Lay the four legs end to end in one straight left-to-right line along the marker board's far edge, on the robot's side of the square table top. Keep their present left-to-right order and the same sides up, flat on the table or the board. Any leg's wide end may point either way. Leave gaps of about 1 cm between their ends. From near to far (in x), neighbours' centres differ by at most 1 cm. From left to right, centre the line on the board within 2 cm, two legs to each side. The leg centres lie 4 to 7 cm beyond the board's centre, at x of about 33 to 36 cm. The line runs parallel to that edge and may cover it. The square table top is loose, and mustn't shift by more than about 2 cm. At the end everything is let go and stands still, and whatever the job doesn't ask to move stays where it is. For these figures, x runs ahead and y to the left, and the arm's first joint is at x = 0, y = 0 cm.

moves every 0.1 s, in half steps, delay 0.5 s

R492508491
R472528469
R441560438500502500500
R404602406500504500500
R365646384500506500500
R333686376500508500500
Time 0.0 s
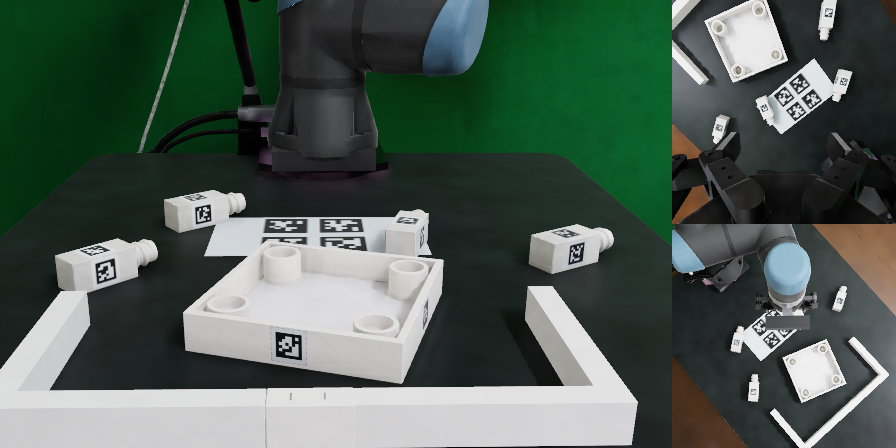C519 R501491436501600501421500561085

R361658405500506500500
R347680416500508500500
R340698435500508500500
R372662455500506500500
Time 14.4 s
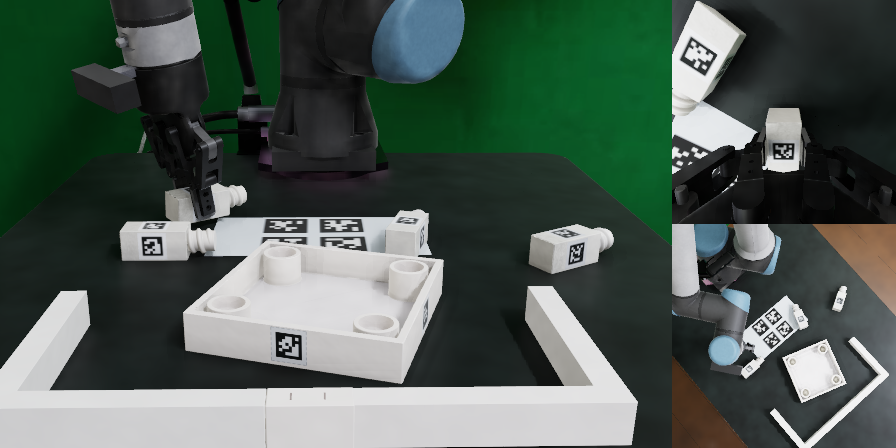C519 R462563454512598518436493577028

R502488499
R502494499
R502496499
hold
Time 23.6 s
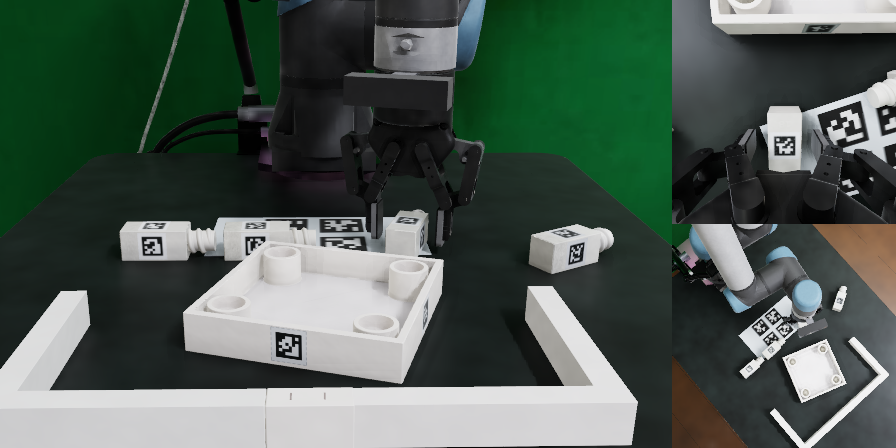C519 R518566435500600500404500529055

R500488500500500500467
R499488498500500500469
R499478498500500500472
R499468498500500500472
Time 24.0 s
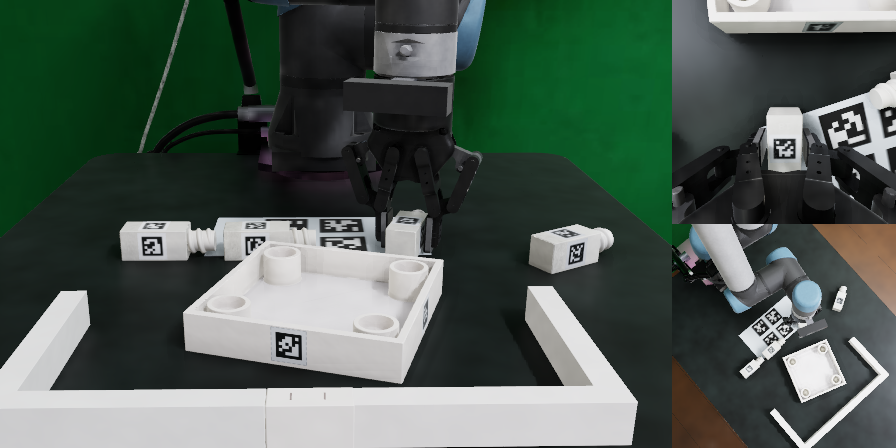C519 R518567435500600500404500529034

R499458498500500500472
R500452497
R499450496
R499454496
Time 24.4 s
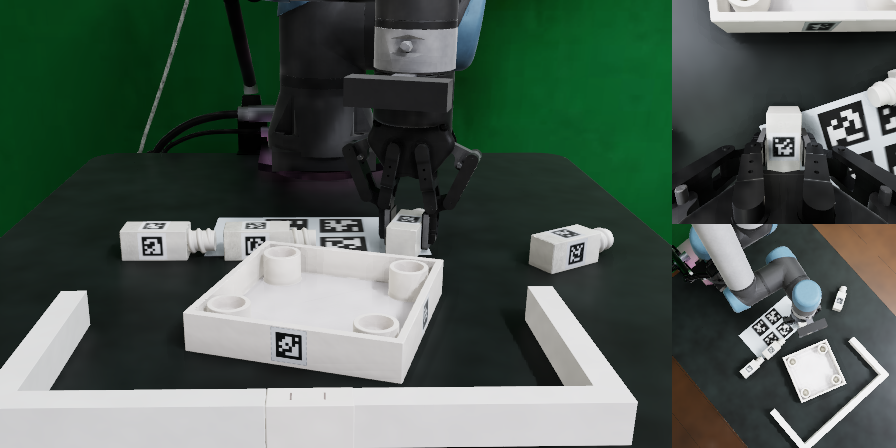C519 R518566435500600500404500529028

R499466496
R499476498
R499486498
R499492498
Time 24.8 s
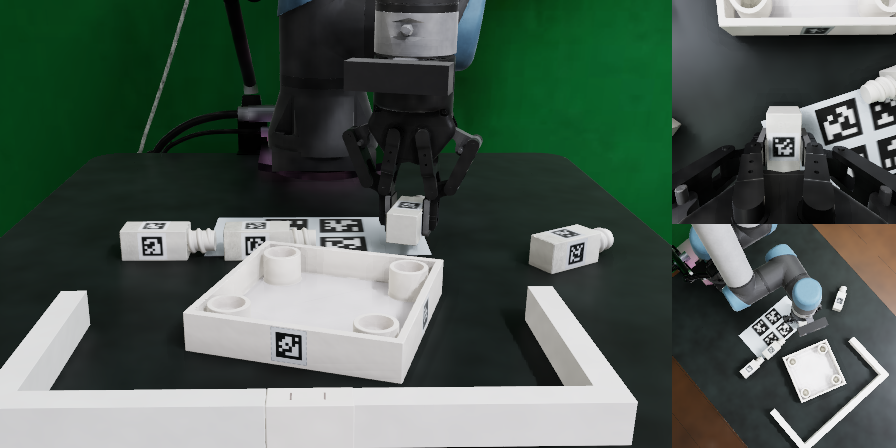C519 R518562435500600501404500529028

R499494498
R499496496
R499496496
R500498497
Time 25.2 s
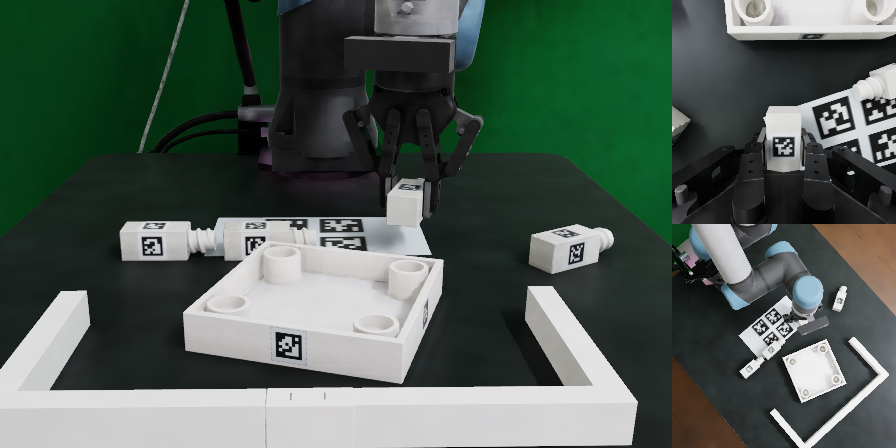C519 R518558435500600501404500529028

R499498498
hold
hold
hold
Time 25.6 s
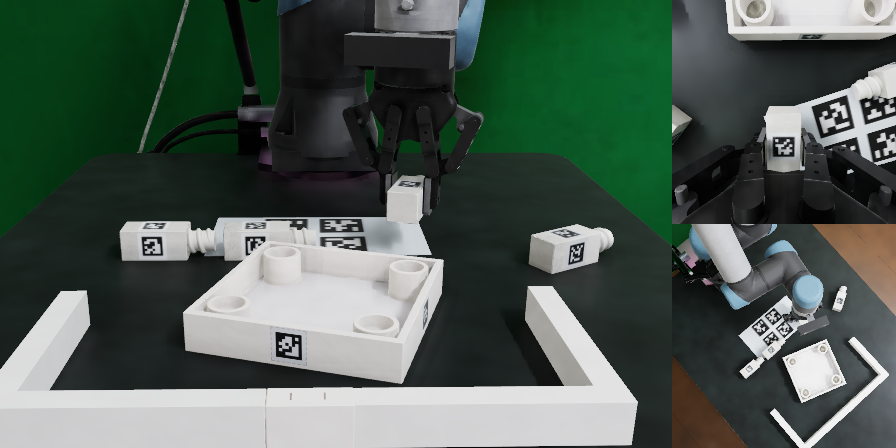C519 R518557435500600500404500529028

R493502498500516500490
R486502496500532500490
R481502495500548500490
R476502494500558500490
R475502492500562500490
R474502490500566500490
R474502490500566500490
R474502490500566500490
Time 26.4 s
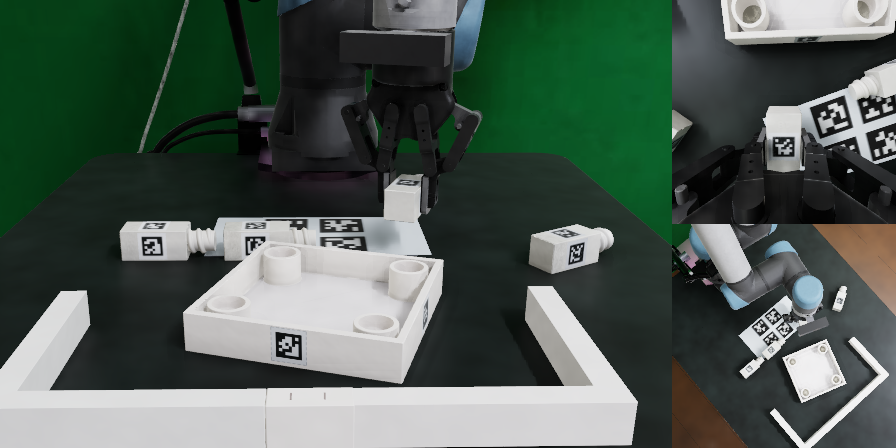C519 R517557435500600500405500532028

R474502490500566500490
R474502490500566500490
R474506490500568500490
R474508490500568500490
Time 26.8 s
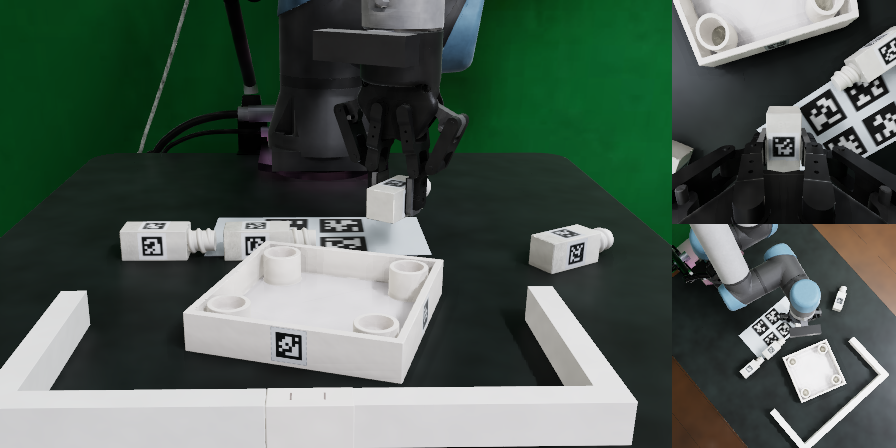C519 R514557434500600500417500556028

R474512490500568500490
R474514490500568500490
R478518492500566500490
R481520493500566500490
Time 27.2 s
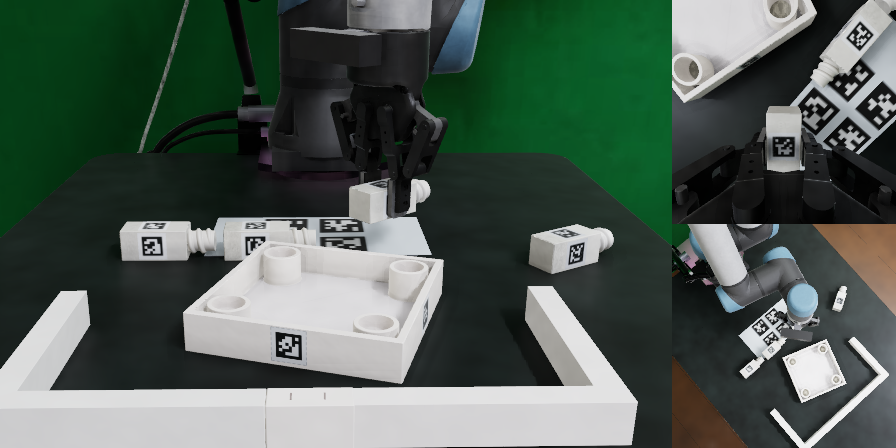C519 R511557433500600500436500577028

R485526494500566500490
R487530497500564500490
R492536499500548500490
R496540501500532500490
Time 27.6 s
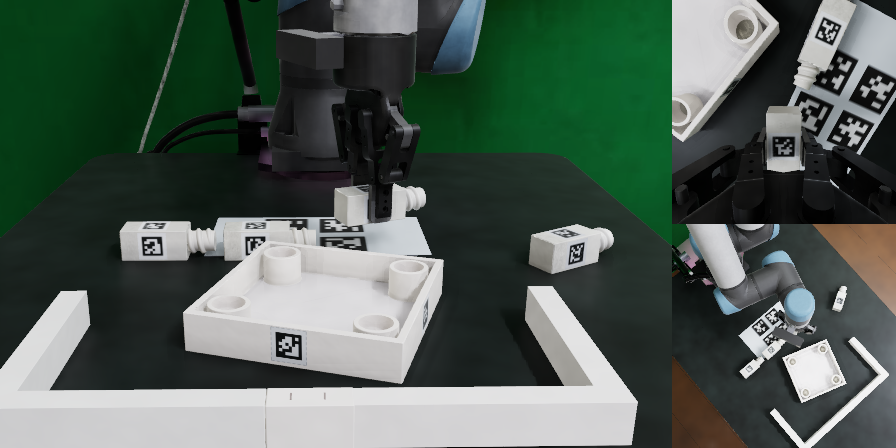C519 R508558432500600500460500592028

R498542501500518500490
R500538503500510500490
R500528503502504499527
R501516504502502499527
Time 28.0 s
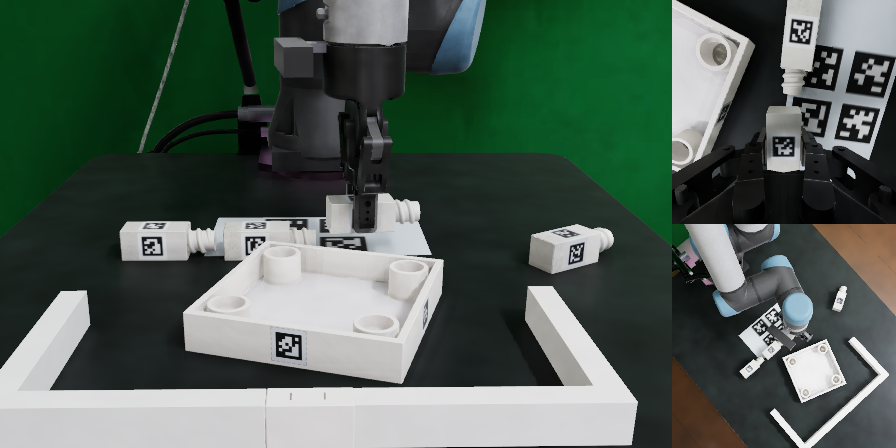C519 R506560431500600500486500599028

R501506504502502499527
R501500504502500499527
R503486503500500500526
R503474503500500500510
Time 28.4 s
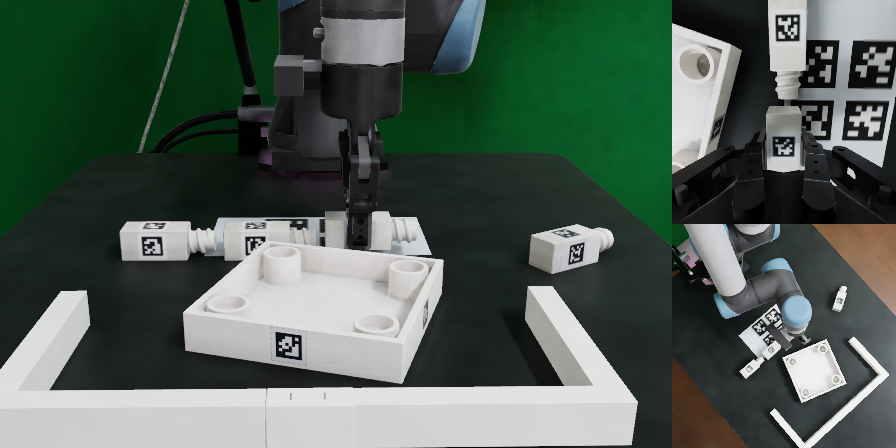C519 R505564430500600499496501600028

R501464502
R501458502
R501454502
R501458502
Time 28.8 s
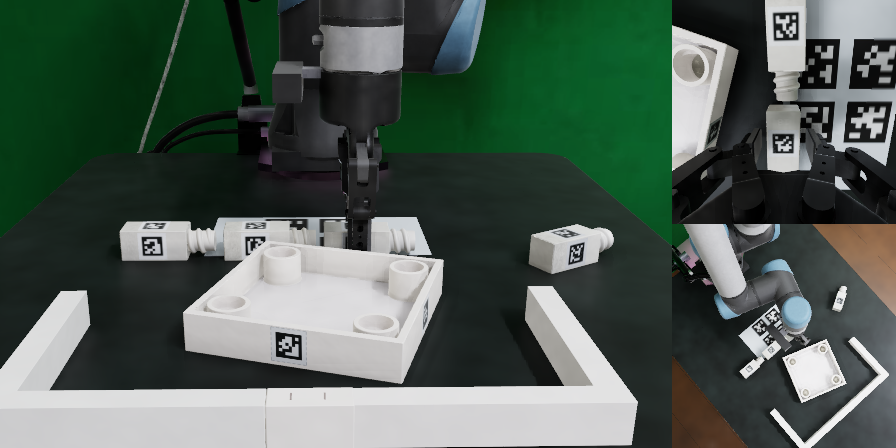C519 R505565431500600500497500600050

R501468502
R503480500
R502488499
R502494499
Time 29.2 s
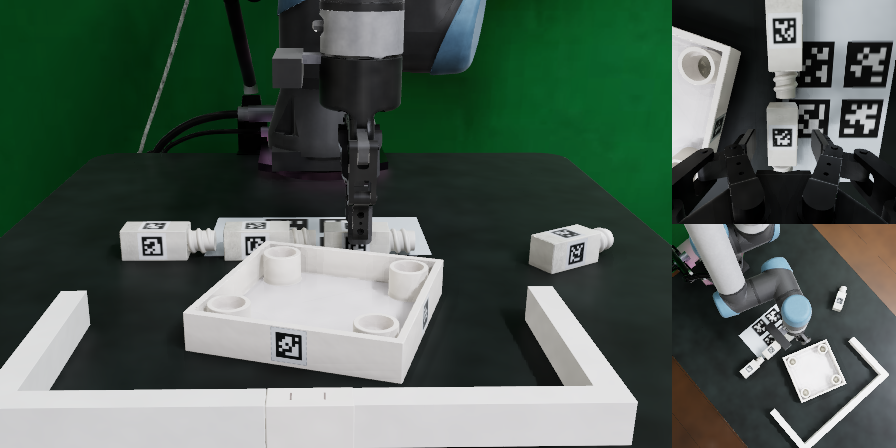C519 R505562431500600500497500600055

hold
hold
hold
hold
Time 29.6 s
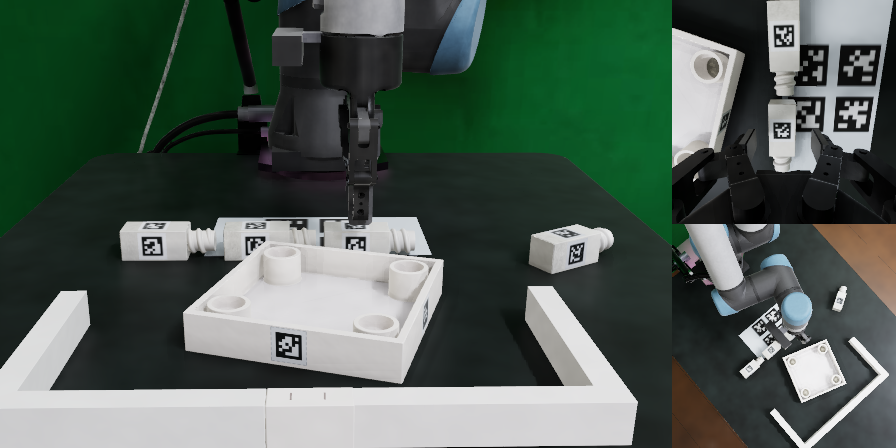C519 R505558431500600500497500600054

R513500497500496500500
R543498486500486500500
R589498470500470500500
R643498459500452500500
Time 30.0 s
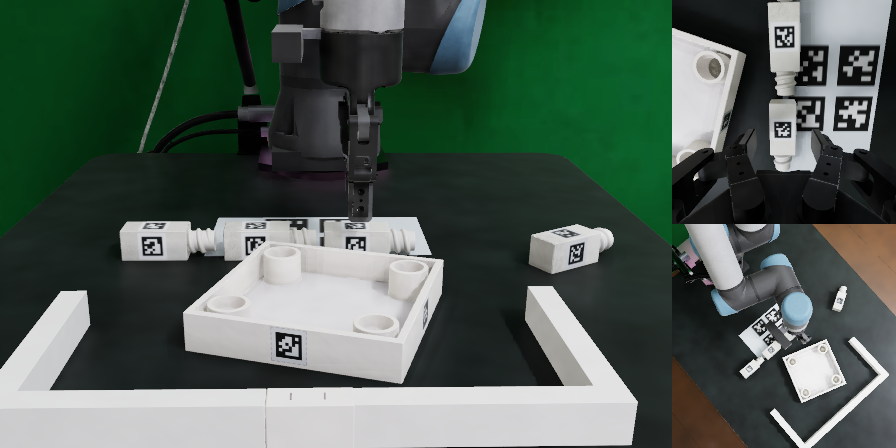C519 R505557431500600500497500600054

R695500456500438500500
R732502466502430499500
R747504482503428500500
R735506498503434500500
R691508508501448502500
R631508511500464500500
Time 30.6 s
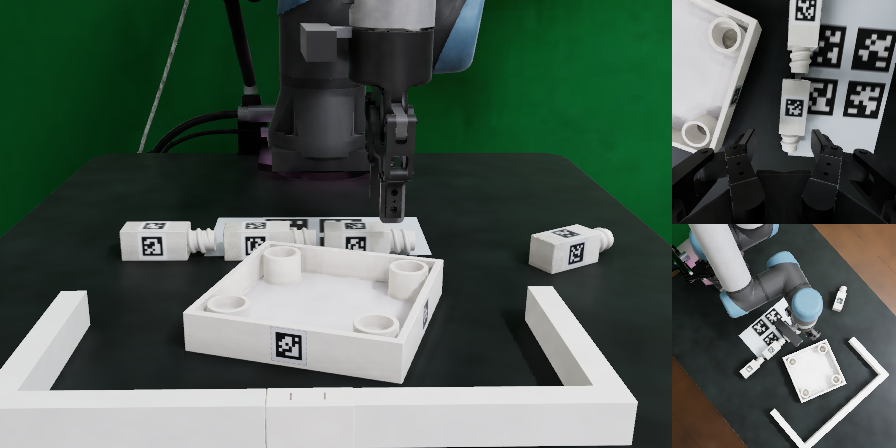C519 R514556427500600499486501599054

R579506510500480500500
R540506508500490500500
R518504503
R507504502
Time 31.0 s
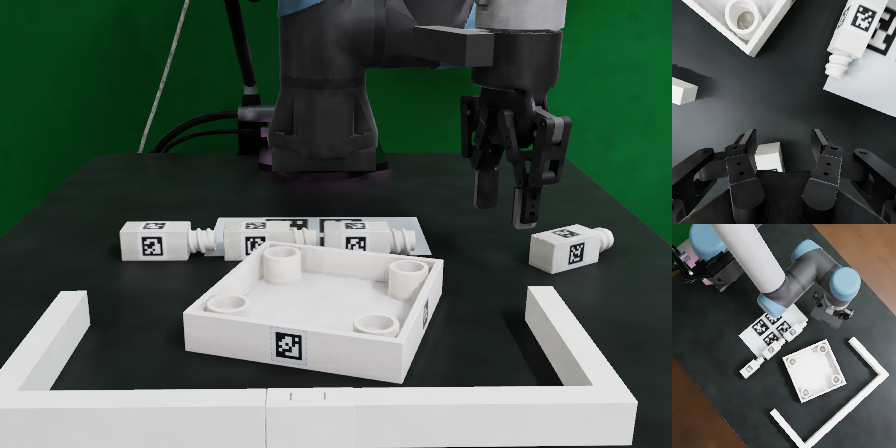C519 R542556424500600500459500591054

R503504500
hold
hold
hold
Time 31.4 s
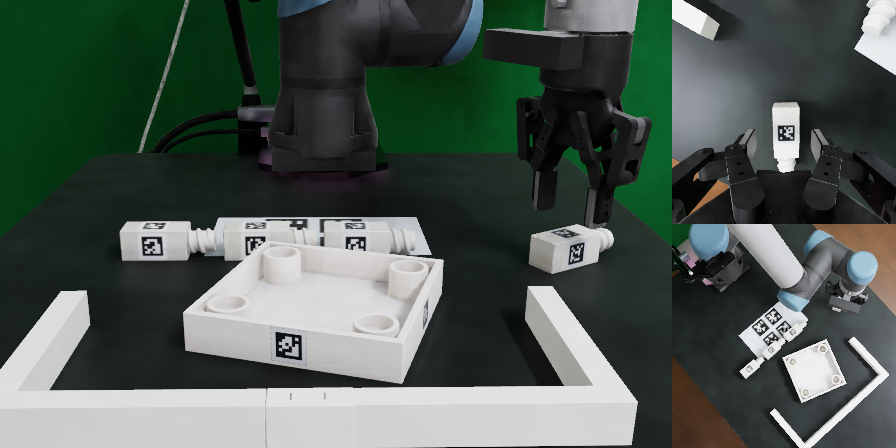C519 R554556425500600500449500586054

hold
hold
hold
R498510504
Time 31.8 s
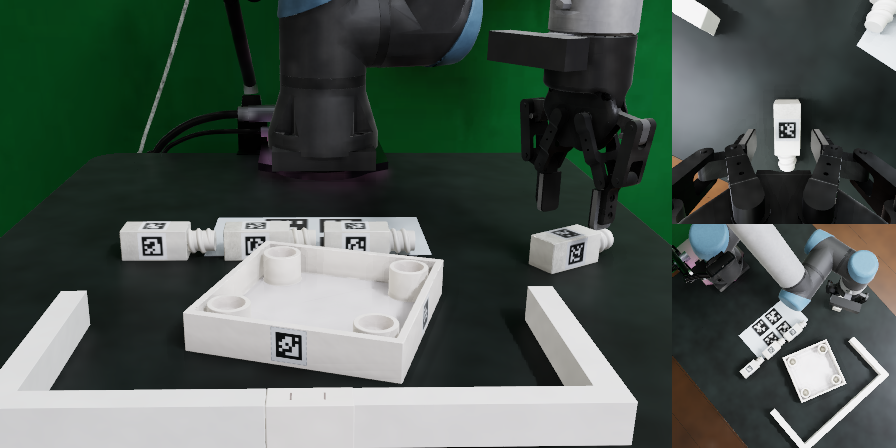C519 R555557425500600500448500585054

R498520507
R498530507500498500500
R498538507
R498542507
R498546504
R498546504
R500546503
R500536503
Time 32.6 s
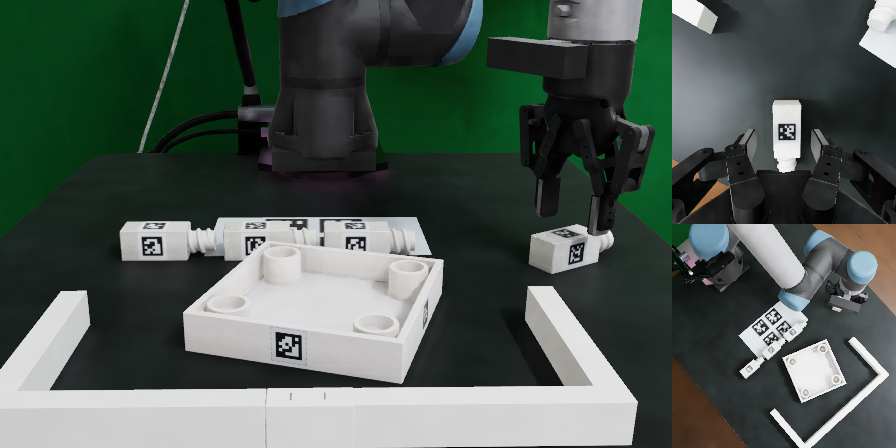C519 R555558426500600499448501585054

R500524503502500499480
R498512504502500499480
R498502504502500499476
R498496504501500502476
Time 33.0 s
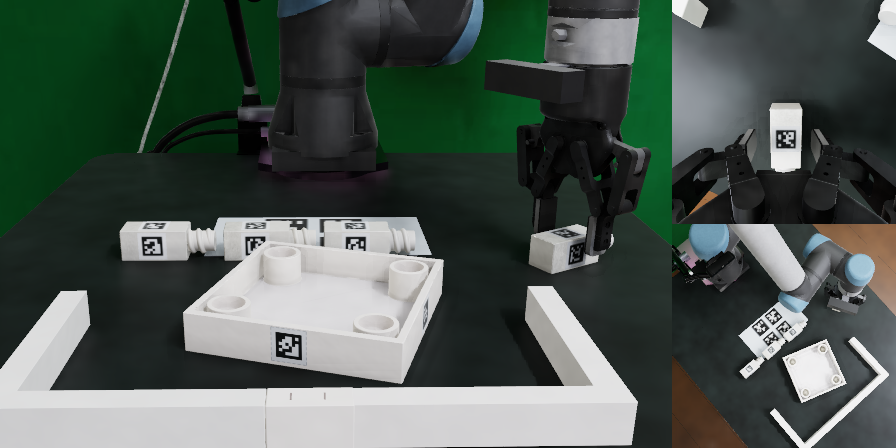C519 R555564426500600499448501585054

R497494503501500502480
R498492501501500502491
R498488501500500500467
R500486500500500500469
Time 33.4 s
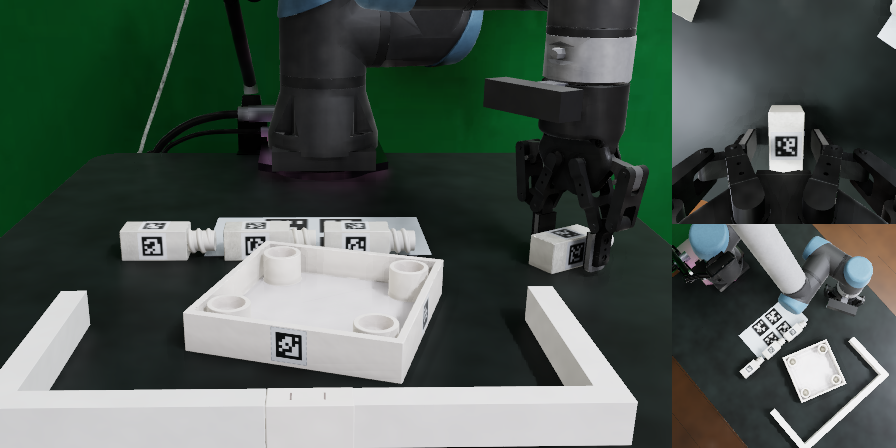C519 R555567426500600500447501585050

R500476500500500500472
R500466500500500500472
R500458500500500500472
R500452500
